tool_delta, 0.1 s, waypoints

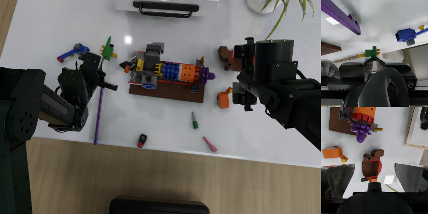R 198 562 240, -7 83 56, -8 -56 82, 70. L -205 707 319, 15 51 85, -93 -21 29, 8. Camera 773, 0 97 24, 100 0 0

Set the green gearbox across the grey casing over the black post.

R499500500500500500501 L494502500499498500492
